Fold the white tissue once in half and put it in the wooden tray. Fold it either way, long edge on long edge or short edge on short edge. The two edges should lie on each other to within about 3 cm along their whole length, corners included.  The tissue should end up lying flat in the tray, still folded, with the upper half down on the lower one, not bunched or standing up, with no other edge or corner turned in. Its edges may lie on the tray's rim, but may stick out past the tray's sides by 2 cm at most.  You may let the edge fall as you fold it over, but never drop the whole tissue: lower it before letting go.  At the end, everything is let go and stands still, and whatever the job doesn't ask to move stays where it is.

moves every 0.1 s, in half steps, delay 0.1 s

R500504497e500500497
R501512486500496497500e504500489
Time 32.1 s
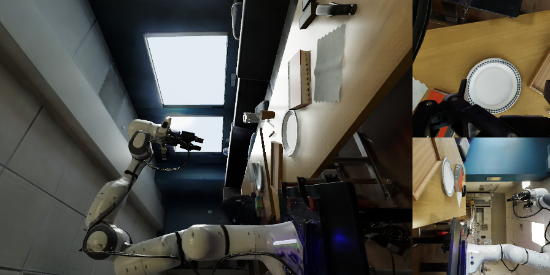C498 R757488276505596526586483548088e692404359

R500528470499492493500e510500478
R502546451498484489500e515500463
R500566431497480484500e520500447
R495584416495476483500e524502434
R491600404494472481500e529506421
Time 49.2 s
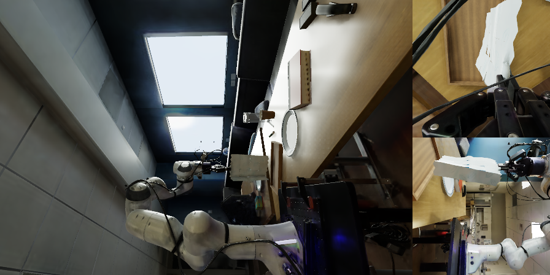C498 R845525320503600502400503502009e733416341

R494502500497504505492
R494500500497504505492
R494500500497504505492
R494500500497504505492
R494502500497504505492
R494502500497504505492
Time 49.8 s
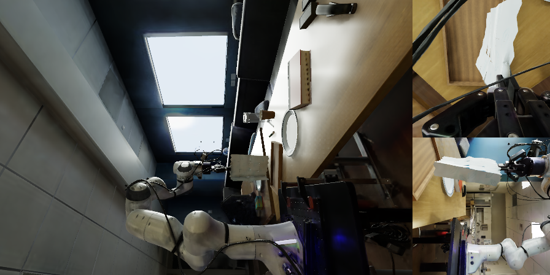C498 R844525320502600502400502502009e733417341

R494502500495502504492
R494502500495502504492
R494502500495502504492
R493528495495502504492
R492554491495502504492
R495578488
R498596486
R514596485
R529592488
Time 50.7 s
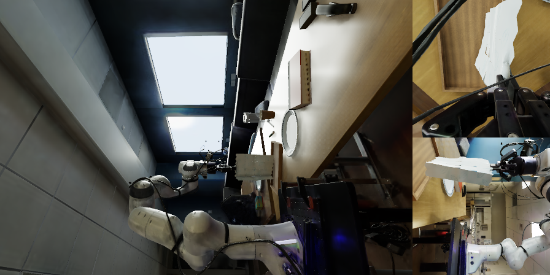C498 R844535319500600501400500502009e737420339

R550580490
R567570492
R580566491
R586566491
R586570491
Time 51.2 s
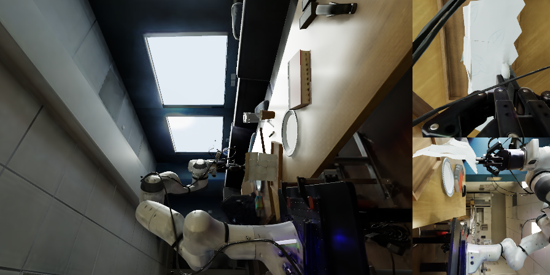C498 R852548319500600502400500502009e747429336

R584574490
R576580489
R567584489
R543588489
R523592490
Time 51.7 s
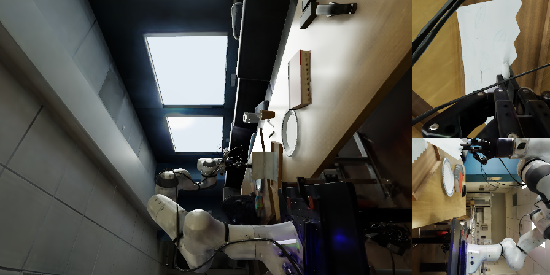C498 R864562319500600502400500502009e758442334

R495588491
R475582493
R455574494
R438568496
R428562497
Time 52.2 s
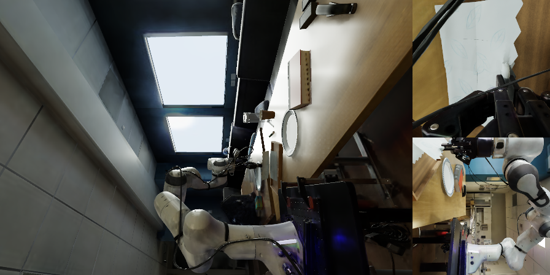C498 R863577318500600502400500502009e762451333

R426554498
R436538497
R444530496
R451524495
R456520496
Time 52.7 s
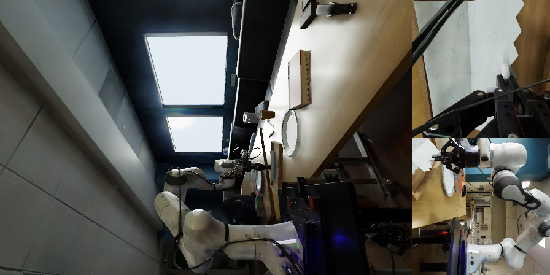C498 R853589319500600501400500502009e762451332

R459516496
R466510495
R471508494
R473508494
R475510496
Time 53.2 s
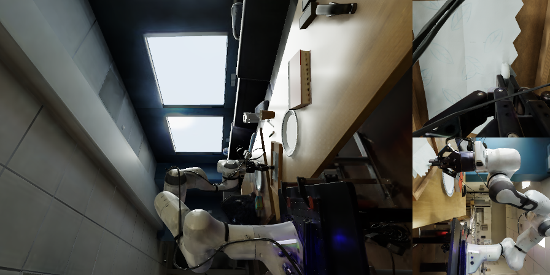C498 R849593319499600501400499502009e762451331

R475512496
R476514494
R479510494
R483506493
R486504493
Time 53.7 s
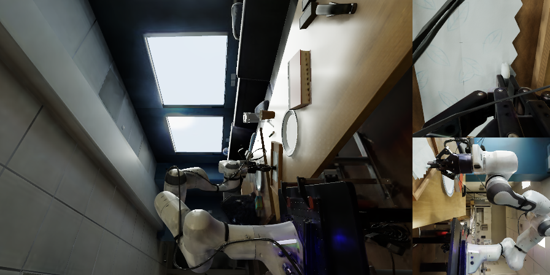C498 R847595319499600501400499502009e762451331

R488502492
R489500494
R488500495
R488500495
R488500495
R488500495
R488500495
R488500495
R490498495
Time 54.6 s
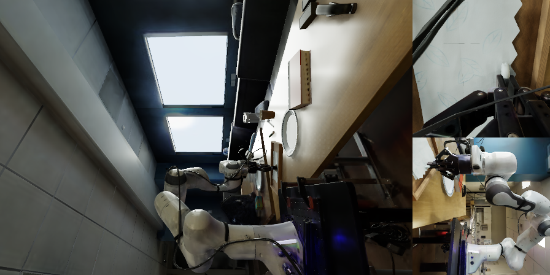C498 R846596319500600501400500503009e762451331

R493494498
R497492500
R498490501
R498490501
R498490501
R498492501
R498492501
R498492501
R498494501
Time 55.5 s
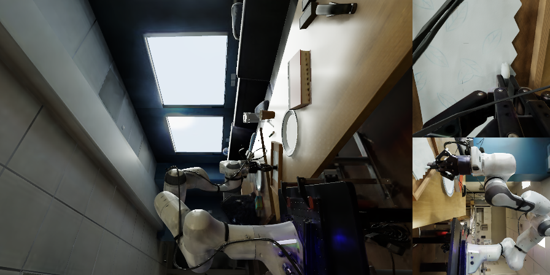C498 R846596318500600500400500503009e762451331

R498494501
R498496501
R498496501
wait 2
R498498501501500502516
R498498501501500502516
R498498501501500502516
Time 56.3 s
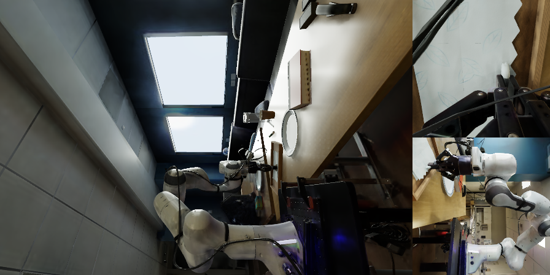C498 R846596318500600500400500503013e762451331

R498498501501500502507
hold
hold
hold
hold
hold
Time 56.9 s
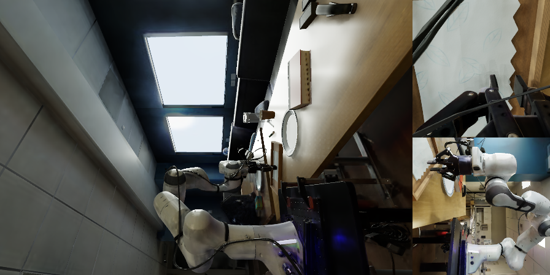C498 R846596318500600500400500503025e761450331

hold
hold
R501470502
R501438502
R507400502502500499521
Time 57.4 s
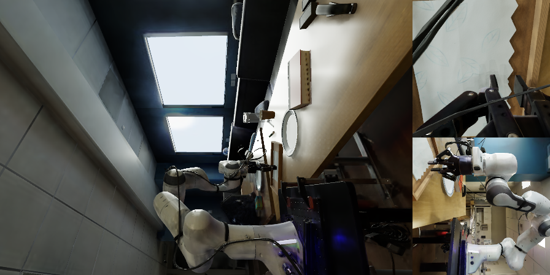C498 R845594318499600500400499503025e761449332

R511372504502498499521
R517360504502498499540
R522360504503498500539
R525374504503498500540
R530390503503496500533
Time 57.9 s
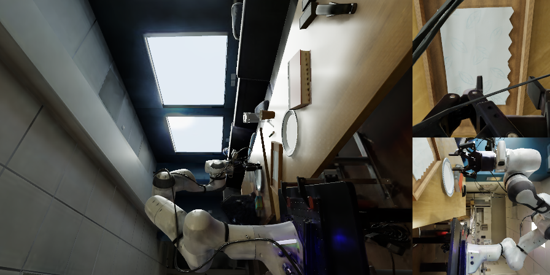C498 R849571318500600499400500504060e755438334

R525432502503496500524
R520468501504496499515
R514496501504496499506
R513510499
R513510499
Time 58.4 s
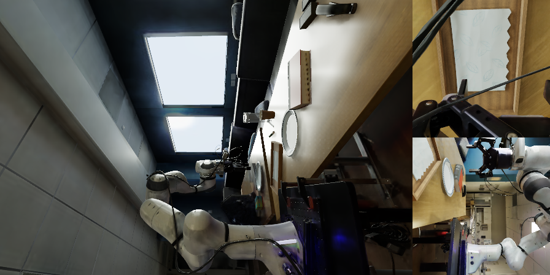C498 R851559318499600499400499504088e751433336

R513510499
R513510499
R514510501
R514510501
R514510501
R514510501
R514510501
R513510499
R514508498
R511506498
R510504499
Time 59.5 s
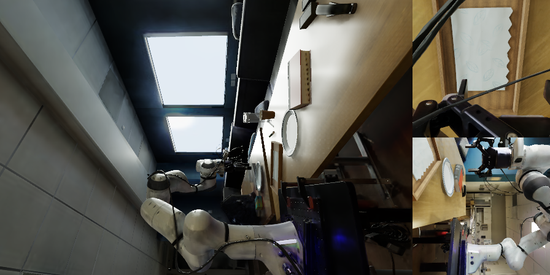C498 R852560318499600500400499503088e751433335

R508502501
R508500501
R508500501
R507500499
R504502499
R504502499
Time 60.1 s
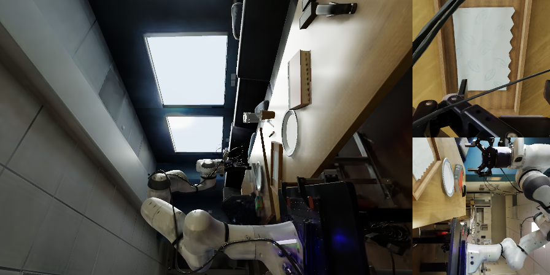C498 R853560318500600500400500502088e751434335

hold
hold
hold
hold
hold
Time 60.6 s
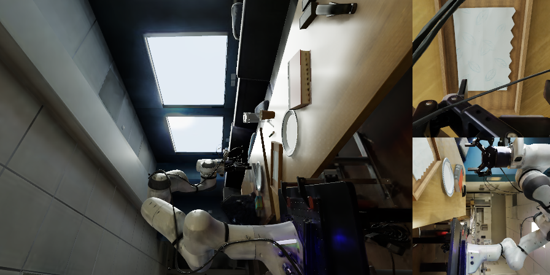C498 R853560318500600501400500502088e752434335

hold
hold
hold
hold
hold
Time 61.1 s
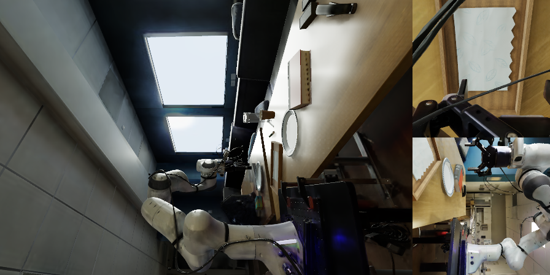C498 R853560318500600501400500502088e752434335

done
